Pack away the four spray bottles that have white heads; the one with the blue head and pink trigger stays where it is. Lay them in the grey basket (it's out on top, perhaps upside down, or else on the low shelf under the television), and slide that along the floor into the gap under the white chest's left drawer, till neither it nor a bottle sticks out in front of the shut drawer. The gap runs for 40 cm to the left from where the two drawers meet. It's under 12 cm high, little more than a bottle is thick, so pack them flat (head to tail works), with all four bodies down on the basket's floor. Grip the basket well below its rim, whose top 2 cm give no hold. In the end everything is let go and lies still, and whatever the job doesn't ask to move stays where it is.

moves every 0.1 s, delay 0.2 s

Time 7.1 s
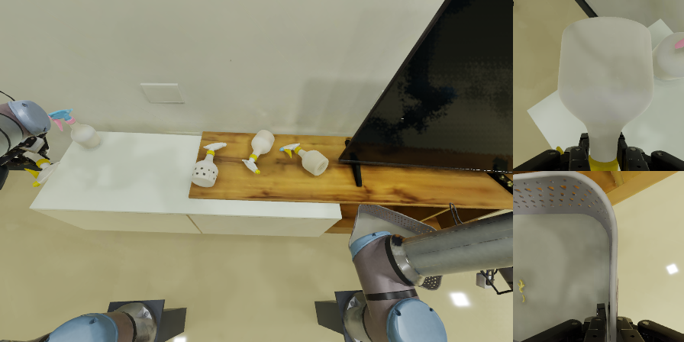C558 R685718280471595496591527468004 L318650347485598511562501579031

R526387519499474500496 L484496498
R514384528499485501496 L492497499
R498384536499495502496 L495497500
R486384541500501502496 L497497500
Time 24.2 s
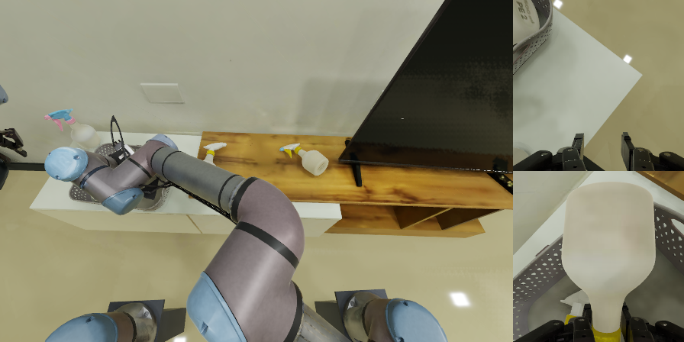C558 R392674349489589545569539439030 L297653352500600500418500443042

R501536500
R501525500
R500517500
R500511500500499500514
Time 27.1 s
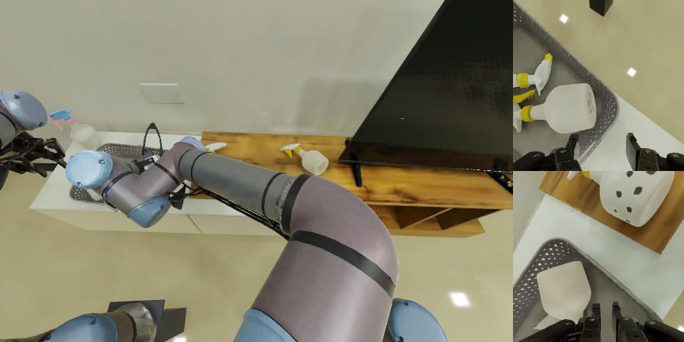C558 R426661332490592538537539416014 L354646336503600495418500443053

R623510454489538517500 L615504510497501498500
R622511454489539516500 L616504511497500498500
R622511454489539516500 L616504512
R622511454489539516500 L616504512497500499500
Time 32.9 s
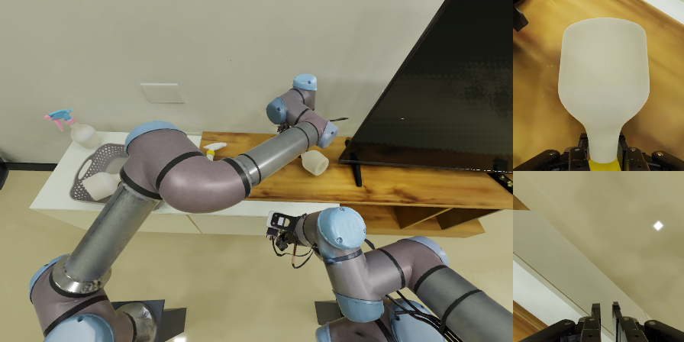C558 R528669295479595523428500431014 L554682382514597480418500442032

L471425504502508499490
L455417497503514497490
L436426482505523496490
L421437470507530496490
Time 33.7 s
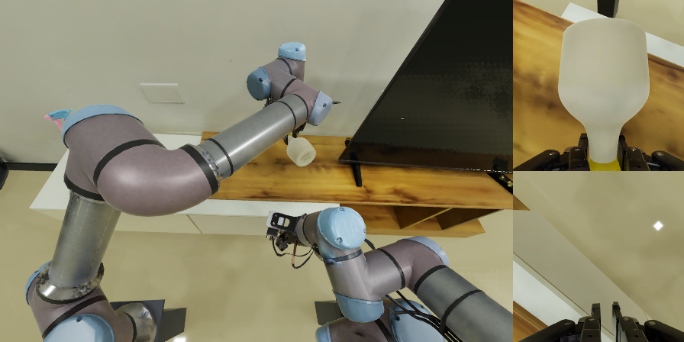C558 R528669295479595523428500431014 L531653377512598482405506468032

L389479472509541495490
L387484476509541495490
L386487480509541495490
L385489482509541495490
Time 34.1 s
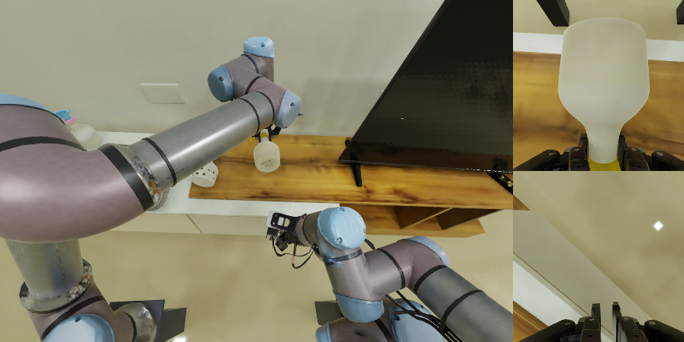C558 R528669295479595523428500431014 L506647369510598485401511503032

L385490484509541495490
L385491484509541495490
L385491484509540495490
L385491484509540495490
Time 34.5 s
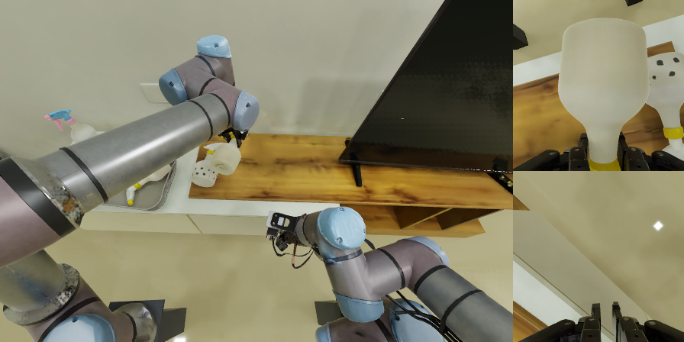C558 R528669295479595523428500431014 L478645364510599489408514537032

L385491484509540495490
L385491484509541495490
L385492486509541495490
L385494487509541495490
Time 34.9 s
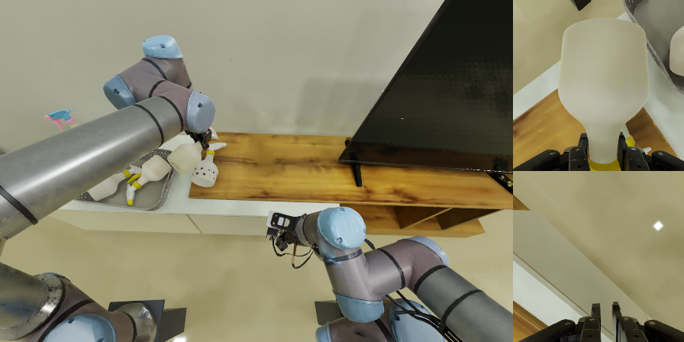C558 R528669295479595523428500431014 L451643361511599492426514566032

L385497492509541495490
L385500495509541495490
L386504501509541495490
L386508506509541495490
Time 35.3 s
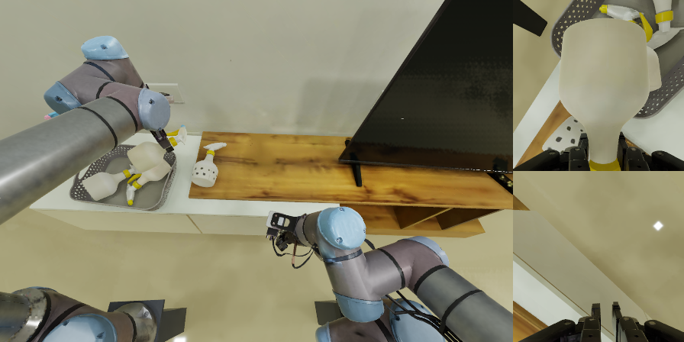C558 R528669295479595523428500431014 L423642358513599495454511588032

L391512511509540495490
L396515515508538495490
L413515515507532496490
L429513514506526497490
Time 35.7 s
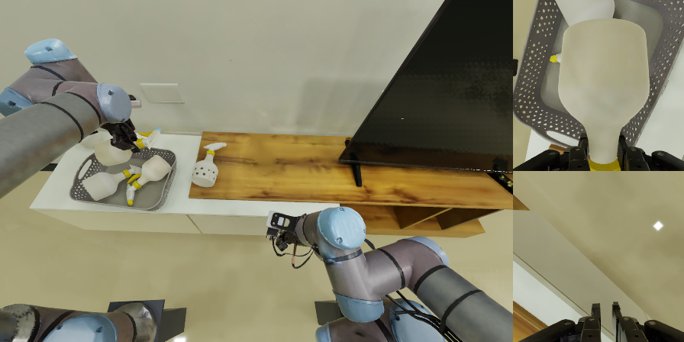C558 R528669295479595523428500431014 L397644360516599497487505599032

L452509510504517498490
L470505506503511498490
L484503504502506499490
L492501502
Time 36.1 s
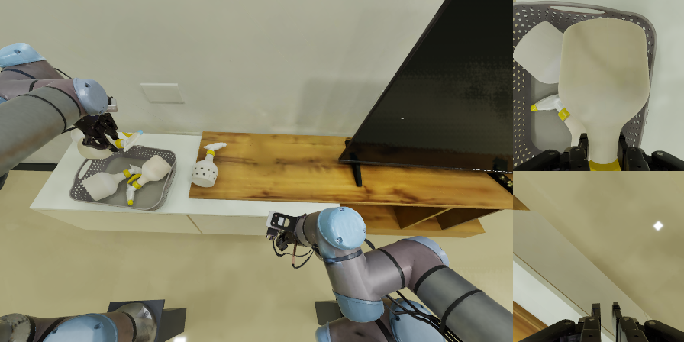C558 R528669295479595523428500431014 L381648362518598498507501600032

L496500502
L498499501
L498499501
hold
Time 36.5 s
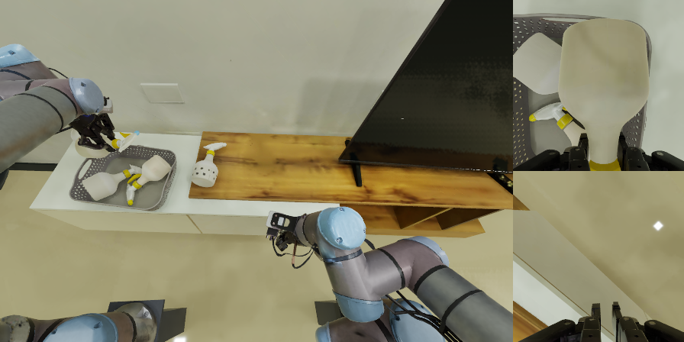C558 R528669295479595523428500431014 L379648363519598498510500600032

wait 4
L500509501500498500490
L499518501500497501490
L498537502500497501490
L498553501499497501490
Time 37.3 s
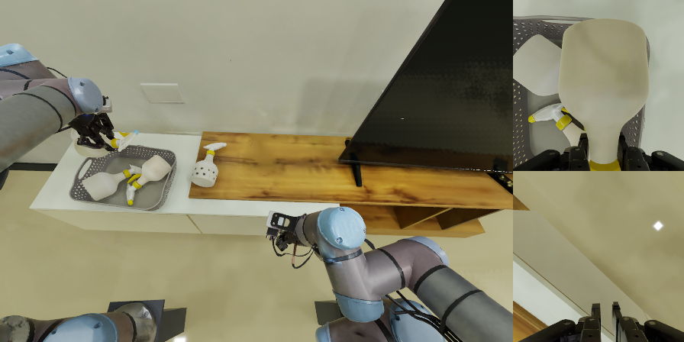C558 R528669295479595523428500431014 L378649363519598499508500600032

L498562501
L499566500
L500559499
L500551499
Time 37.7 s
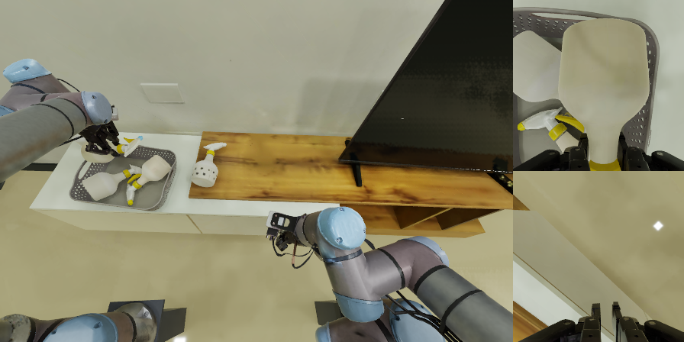C558 R528669295479595523428500431014 L378663364518598499506500600032

L500542498
L500535499
L500524499
L500516499
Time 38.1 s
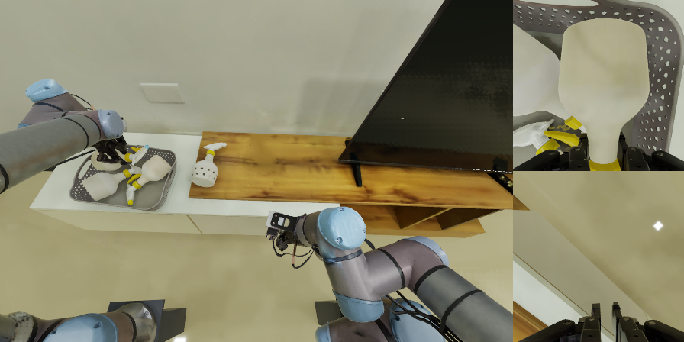C558 R528669295479595523428500431014 L378673364518598499506500600032

L500510499500500500514
L500506498500500500511
L500504498500500500511
L500503498500500500511
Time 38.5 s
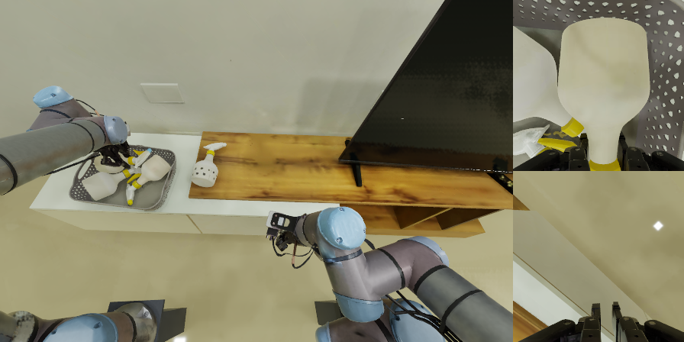C558 R528669295479595523428500431014 L378676364518598499506500600032

L498493499500500500506
L497483500
L494464500
L492446501
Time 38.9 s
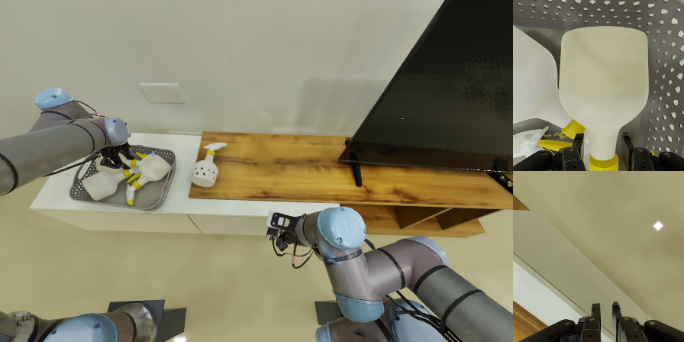C558 R528669295479595523428500431014 L378676363518598498506500600042

L495430501500499500500
L499418501500497500500
L526428503499484501510
L552443505498471502510
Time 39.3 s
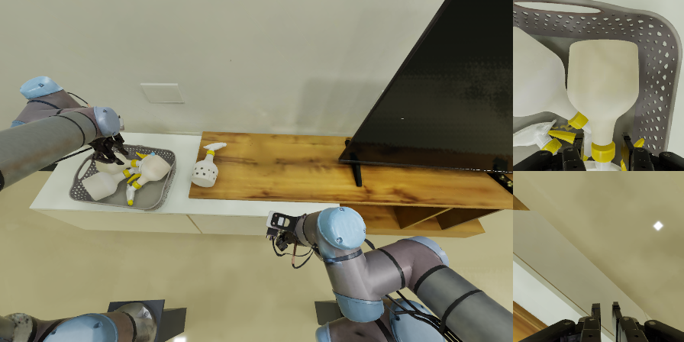C558 R528669295479595523428500431014 L376664364518598498506501600042

L577464507498460503510
L593482508497451504510
L602494508497447505500
L607501508497444505500
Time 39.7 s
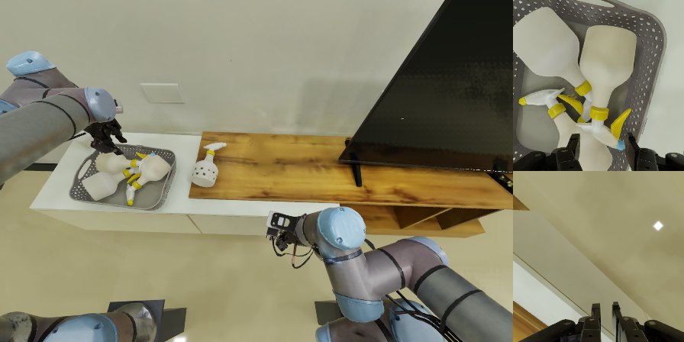C558 R528669295479595523428500431014 L392651365516599501475503597053

L609504507497443505500
L610506507497442505500
L611507507497442504500
L611507507497442504500
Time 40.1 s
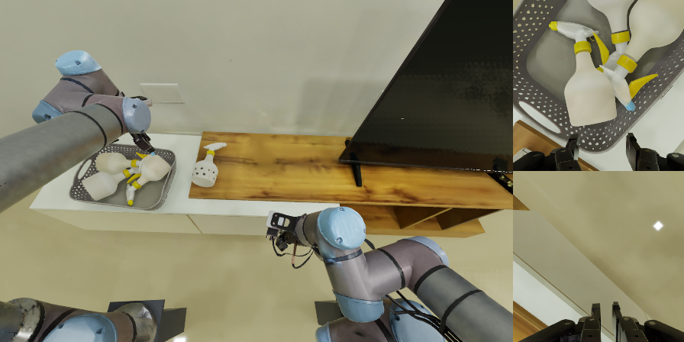C558 R528669295479595523428500431014 L414652367510599504438503579053

L606508507497445504500
L601507507497447504500
L584505506497456504500
L569504504498464503500
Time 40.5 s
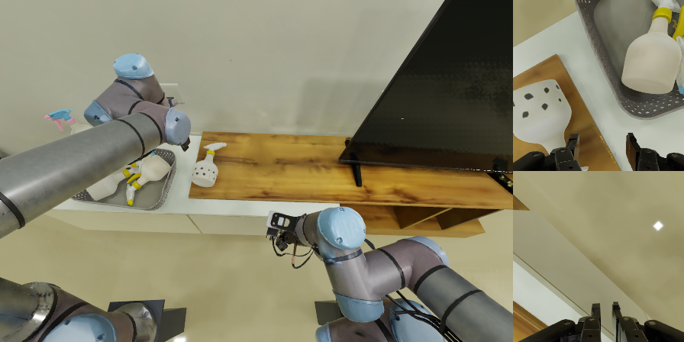C558 R528669295479595523428500431014 L440654369505600505409502541053

L547502503499476502500
L530501502499486501500
L517500501500493501500
L509499500500497500500
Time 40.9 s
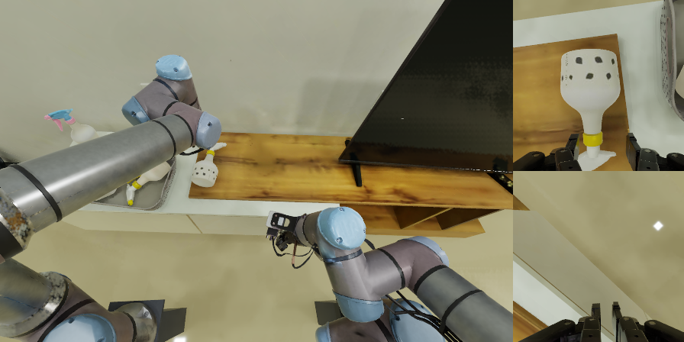C558 R528669295479595523428500431014 L455655370501600504401500514053

L505499500
L502498500
L502498500
L501499500
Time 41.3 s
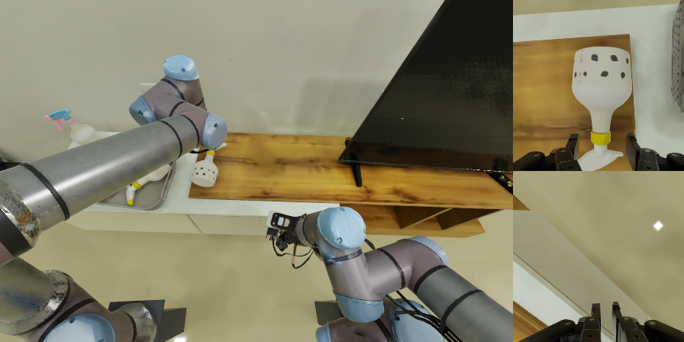C558 R528669295479595523428500431014 L457655371501600504401500511053

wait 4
L499508501
L498517501
L498534501
L497550501
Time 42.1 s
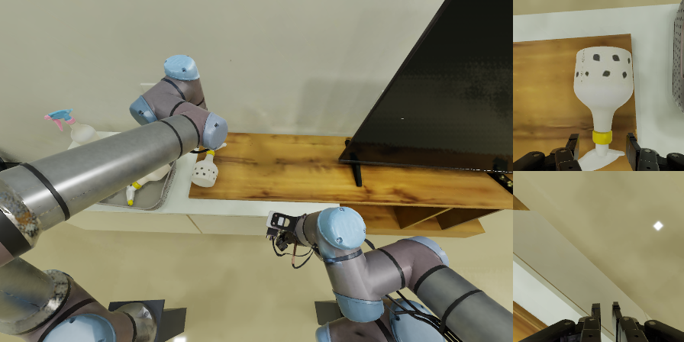C558 R528669295479595523428500431014 L458656371501600504401500512053

L497554502
L498554502
L498547501
L498541501
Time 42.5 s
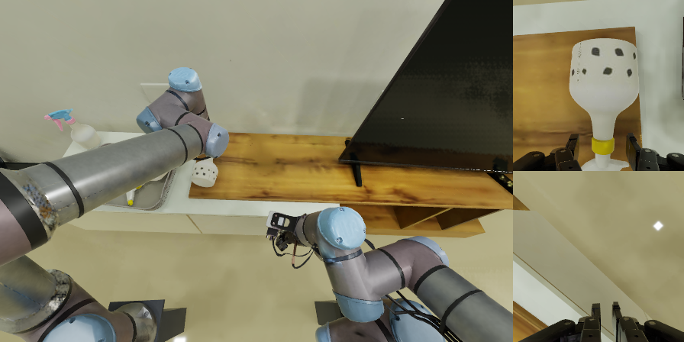C558 R528669295479595523428500431014 L457667371501600504401500512053

L498529501500500501460
L498520500500500501460
L498512500500500501460
L499507500
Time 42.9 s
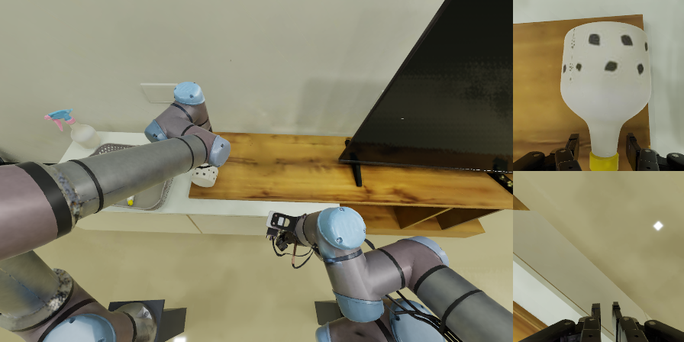C558 R528669295479595523428500431014 L457675371501600504401500512052

L499505500500499500473
L499503500500499500480
L499493499500499500480
L499483499500500500480
